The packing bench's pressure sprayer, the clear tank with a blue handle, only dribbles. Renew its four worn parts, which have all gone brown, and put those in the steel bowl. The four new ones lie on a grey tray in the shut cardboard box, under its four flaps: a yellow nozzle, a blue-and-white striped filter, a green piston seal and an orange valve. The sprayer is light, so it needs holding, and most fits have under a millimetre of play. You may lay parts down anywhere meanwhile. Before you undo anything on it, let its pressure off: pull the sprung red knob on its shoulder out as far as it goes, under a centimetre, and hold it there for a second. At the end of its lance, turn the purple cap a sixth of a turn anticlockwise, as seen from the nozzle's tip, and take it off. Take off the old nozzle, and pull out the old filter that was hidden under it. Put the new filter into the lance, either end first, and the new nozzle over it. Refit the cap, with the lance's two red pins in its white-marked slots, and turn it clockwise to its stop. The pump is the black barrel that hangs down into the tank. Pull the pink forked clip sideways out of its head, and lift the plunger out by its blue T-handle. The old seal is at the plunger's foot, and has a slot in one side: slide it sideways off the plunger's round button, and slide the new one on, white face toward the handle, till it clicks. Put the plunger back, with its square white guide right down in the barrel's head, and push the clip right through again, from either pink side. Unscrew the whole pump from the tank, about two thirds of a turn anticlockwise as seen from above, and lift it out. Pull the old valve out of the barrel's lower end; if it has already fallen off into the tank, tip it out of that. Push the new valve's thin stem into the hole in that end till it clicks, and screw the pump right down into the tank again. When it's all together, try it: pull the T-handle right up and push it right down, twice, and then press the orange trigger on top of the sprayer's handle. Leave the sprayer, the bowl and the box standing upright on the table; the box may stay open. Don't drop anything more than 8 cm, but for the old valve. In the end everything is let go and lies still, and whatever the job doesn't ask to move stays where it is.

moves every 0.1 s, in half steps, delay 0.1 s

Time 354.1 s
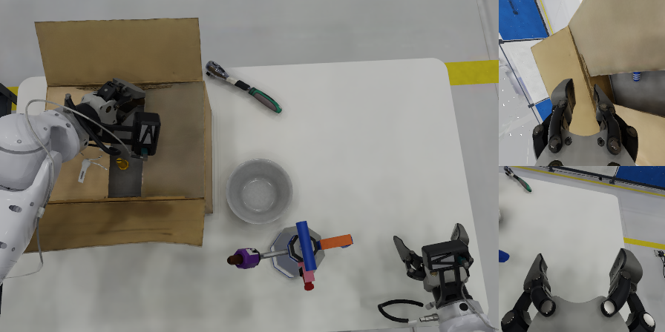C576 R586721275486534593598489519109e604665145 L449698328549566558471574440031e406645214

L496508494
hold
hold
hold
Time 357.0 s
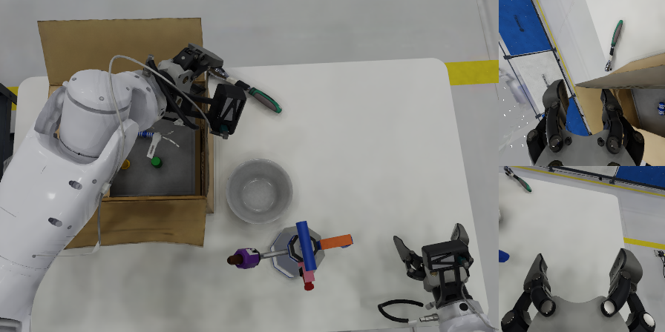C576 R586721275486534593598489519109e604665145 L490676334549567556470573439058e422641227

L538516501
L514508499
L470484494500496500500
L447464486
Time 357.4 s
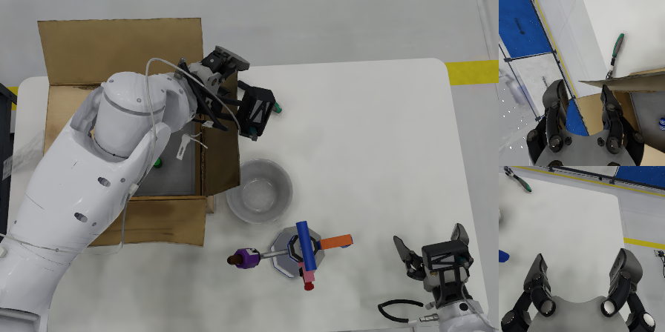C576 R586721275486534593598489519109e604665145 L493676333548567556469573439058e422642227

L418464494510478495500
L404476501519460491500
L394506495515446491493e452546437
L394516491513438489493e466544442
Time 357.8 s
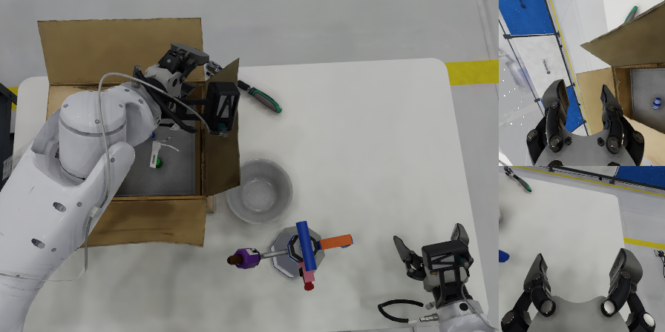C576 R586721275486534593598489519109e604665145 L473672334534559573489580440056e415648219

L399538483507436492489
L408556474499436492492
L418562472494434496489
L426566471490434499493
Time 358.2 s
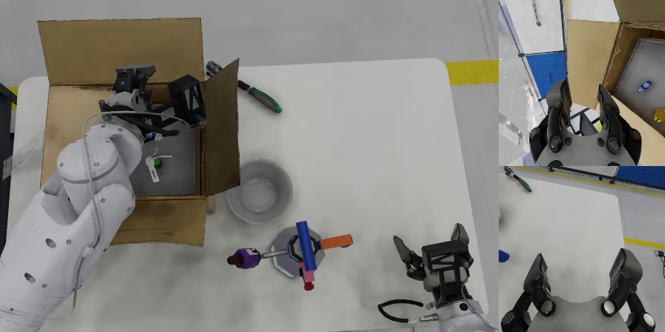C576 R586721275486534593598489519109e604665145 L450682329492558581523581445042e417658211

L440570472488434501489
L442570472486434505492
L455560477485434509493
L461550483485434513500
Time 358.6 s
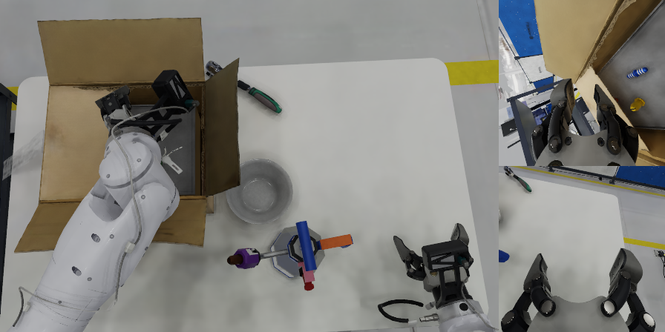C576 R586721275486534593598489519109e604665145 L438694324453562563544578455032e432661216

L476530492489446513500
L482522495491454513500e593470544
L488512497495474510500e559482524
L498510496496492502500
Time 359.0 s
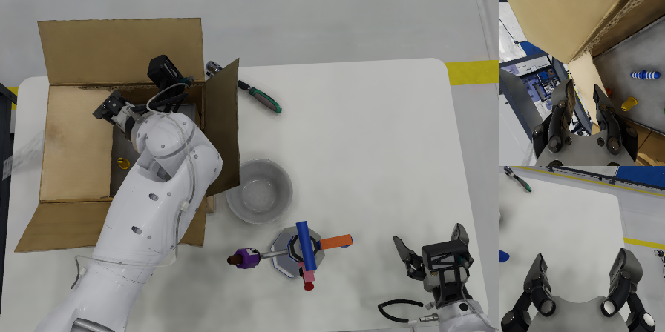C576 R586721275486534593598489519109e604665145 L437697324435560546548580464031e445659222

L492504495
L496500498
hold
hold
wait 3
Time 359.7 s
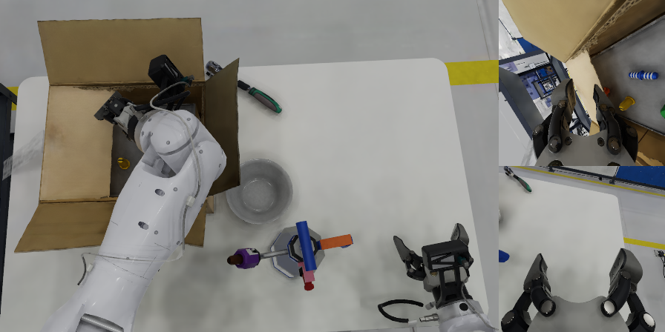C576 R586721275486534593598489519109e605664145 L436698323434560545548580464031e447658222

hold
R480498495504482504500 L496522498
R461496487506464506500 L492544495
R449498481508450507476 L486558493
R437498476509440509476 L486556493
R436498476509436511465 L474532502500500500506
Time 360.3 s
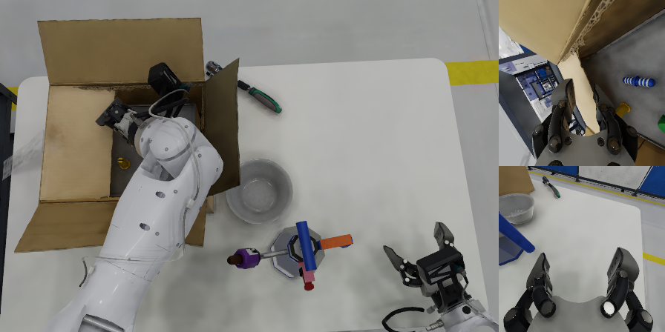C576 R574720271452526584586494551088e612662151 L434707323435561545549580464031e446659222

R437496480509434509478 L461514511500500500506
R437496482511434509473 L463476514500500500518e492498501
R439494484511436511484 L475446510500500500515e494498502
R449496489509448509490 L475414508502498498516
